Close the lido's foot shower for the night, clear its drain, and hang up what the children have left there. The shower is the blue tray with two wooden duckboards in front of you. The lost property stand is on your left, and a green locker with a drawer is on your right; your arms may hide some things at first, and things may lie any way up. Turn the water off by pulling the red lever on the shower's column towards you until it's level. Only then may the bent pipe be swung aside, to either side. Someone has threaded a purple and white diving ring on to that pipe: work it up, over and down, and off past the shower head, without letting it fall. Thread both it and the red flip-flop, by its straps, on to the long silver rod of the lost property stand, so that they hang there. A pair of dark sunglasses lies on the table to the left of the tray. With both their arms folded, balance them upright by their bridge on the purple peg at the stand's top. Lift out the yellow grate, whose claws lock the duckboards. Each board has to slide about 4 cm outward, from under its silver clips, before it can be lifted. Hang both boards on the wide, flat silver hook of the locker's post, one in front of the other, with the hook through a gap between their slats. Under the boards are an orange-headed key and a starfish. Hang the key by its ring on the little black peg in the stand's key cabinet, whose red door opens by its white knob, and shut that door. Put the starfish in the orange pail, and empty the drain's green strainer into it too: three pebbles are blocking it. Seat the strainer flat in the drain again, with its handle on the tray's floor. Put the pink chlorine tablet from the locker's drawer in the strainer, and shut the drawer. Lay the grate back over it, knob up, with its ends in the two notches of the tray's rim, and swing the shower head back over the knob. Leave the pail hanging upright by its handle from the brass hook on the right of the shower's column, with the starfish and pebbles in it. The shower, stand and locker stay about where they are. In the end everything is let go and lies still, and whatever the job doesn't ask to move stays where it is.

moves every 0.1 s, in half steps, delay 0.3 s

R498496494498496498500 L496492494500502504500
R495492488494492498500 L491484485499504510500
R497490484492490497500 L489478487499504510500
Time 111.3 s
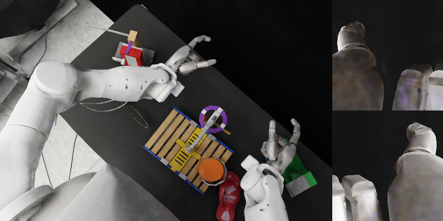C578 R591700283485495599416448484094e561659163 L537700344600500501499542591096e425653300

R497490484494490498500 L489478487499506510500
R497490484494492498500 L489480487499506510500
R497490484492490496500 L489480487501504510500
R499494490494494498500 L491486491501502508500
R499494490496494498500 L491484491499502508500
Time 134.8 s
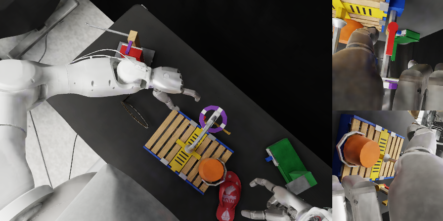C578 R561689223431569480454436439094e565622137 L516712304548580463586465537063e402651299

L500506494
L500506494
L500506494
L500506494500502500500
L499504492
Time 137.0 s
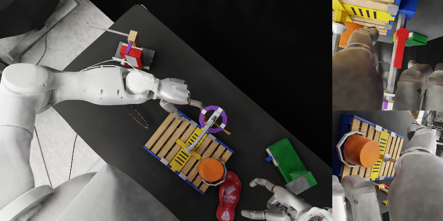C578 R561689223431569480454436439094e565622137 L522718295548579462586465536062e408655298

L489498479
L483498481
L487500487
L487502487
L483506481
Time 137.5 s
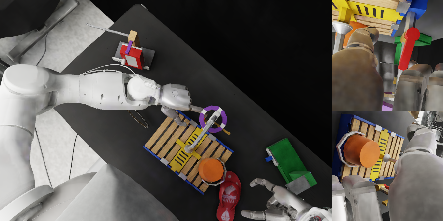C578 R561689223431569480454436439094e565622137 L521718290548579461587465536062e407655298

L487506485
L489508485
L485512483
L487512487
L491514489
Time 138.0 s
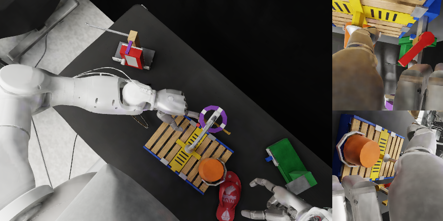C578 R561689223431569480454436439094e565622137 L518719286548579462586465536062e404655297

L489520485
L491516489
L493518492
L493524490
L493520492
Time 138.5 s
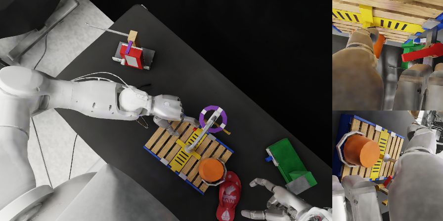C578 R561689223431569480454436439094e565622137 L515722283548579461586465536062e402656296

L490498499
L486482505
L485478509
L485482511
L481484513
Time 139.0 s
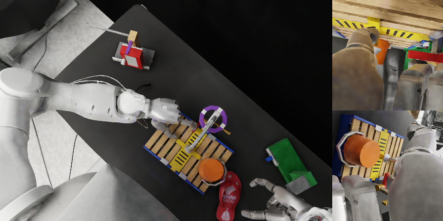C578 R561689223431569480454436439094e565622137 L513724281548579461587466536062e401656296

L481484515
L489490511
L489490509
L483486511
L479486515
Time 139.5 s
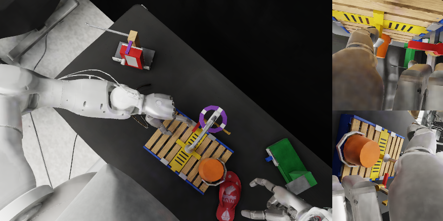C578 R561689223431569480454436439094e565622137 L509720284548579462587466536062e396652296

L489492509
L498496504
hold
hold
hold
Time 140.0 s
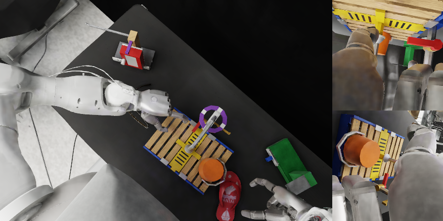C578 R561689223431569480454436439094e565622137 L505717286548579461587466536062e393649296

L498488502504502504500
L496476504508506506500
L496472506508506506500
L494474504508506506500
L494474504508506504500
L494472506508506504500
L496484504506504504500
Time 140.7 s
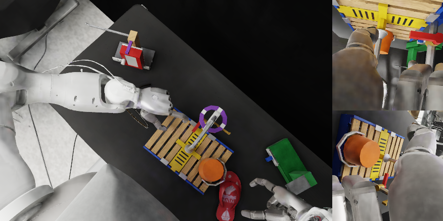C578 R561689223431569480454436439094e565622137 L504712286542583464590469531062e392646297

L498484502504504504500
L498476502506506506500
L498472504508506506500
L498472502508506506500
L498474502508508506500
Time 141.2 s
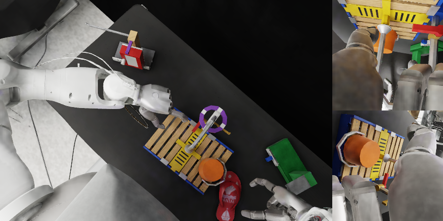C578 R561689223431569480454436439094e565622137 L503706287536587466593472524062e390642297

L498474502508508504500
L498482502506504502500
L500482500506502504513
L504476498506504506513
L506472500508506504506
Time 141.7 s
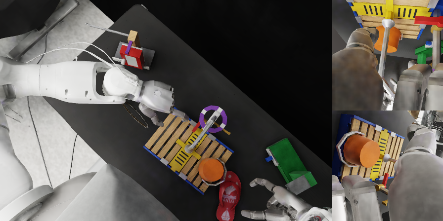C578 R561689223431569480454436439094e565622137 L503699287529591470595475517062e390639298

L506472496508506504500
L506474496508506506500
L506474498508506506500
L504476498506504504500
L506478496506504506509
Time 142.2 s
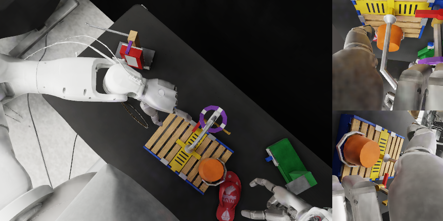C578 R561689223431569480454436439094e565622137 L504692286523594474597480511072e391637299

L510476495508506506509
L512474493508506506505
L510474495508506506500
L510474493508506506500
L510476495508506506500
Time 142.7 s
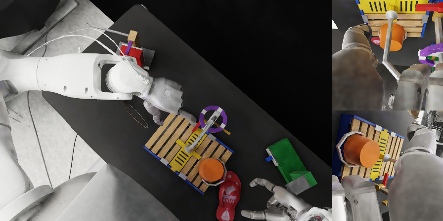C578 R561689223431569480454436439094e565622137 L506686285515597479599485506080e394636301

L514476493509506509500
L517478491509506509500
L517478491509506509500
L517480491509506509500
L515480491510506507500
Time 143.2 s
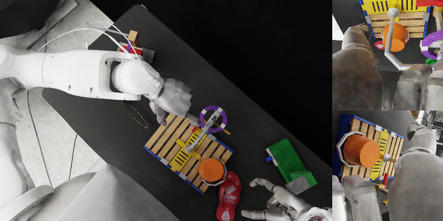C578 R561689223431569480454436439094e565622137 L509680283507599486600493499081e401634303

L515486491509506509500e532480508
L515492491507506508500e534480508
L514490493508506506500
L512494493508504506500
L510494493508504506500
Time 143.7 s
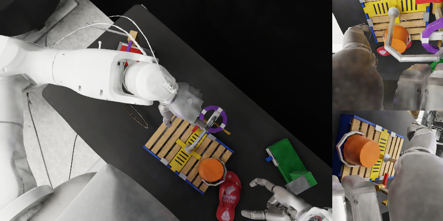C578 R561689223431569480454436439094e565622137 L513676281498600494600501494081e409631305

L510494495506504504500
L508496495506504504500
L504498496e512480501
L504498496502502502500e510478501
L508498499504502502500
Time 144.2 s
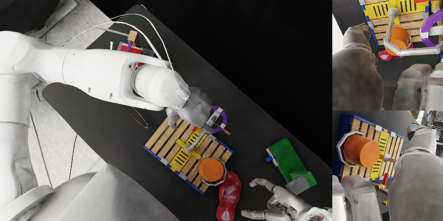C578 R561689223431569480454436439094e565622137 L516674279493600500599507490081e416629306

L508500497504502504500
L506500496504502504500
L506500496506502504500
L506500496506502504500e516476499
L506500494504504502500e516474499
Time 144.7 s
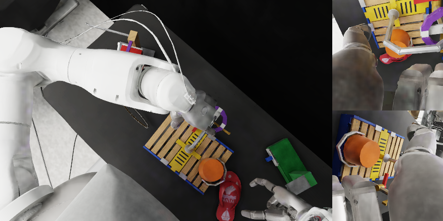C578 R561689223431569480454436439094e565622137 L517674278490599503599511489081e420625306

L508496497504504502500
L508500497504502504500
L506500496506502504500
L506500496506502502500
L506500496504502502500e514474497
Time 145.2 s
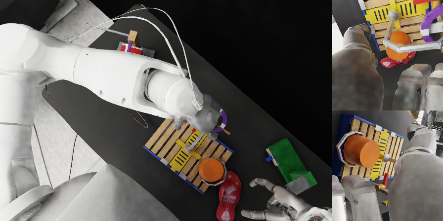C578 R561689223431569480454436439094e565622137 L519674277486599507598515487081e424621306

Le508476499
L504496500
hold
hold
L498512502
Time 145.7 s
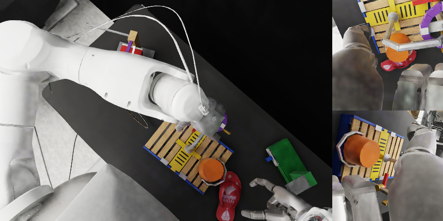C578 R561689223431569480454436439094e565622137 L520674276484598510597517486081e427619306

L498524504
L498528502
L498522502
L494520504
L492524505500502498500e492494499
L494520506e494492500
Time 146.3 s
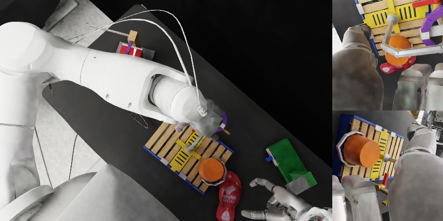C578 R561689223431569480454436439094e565622137 L520679276484598510597517486081e426620306

L489506509504504494500
L481504515506508492500
L481502515504506494500
L483502517504506494500
L483502521504508492500
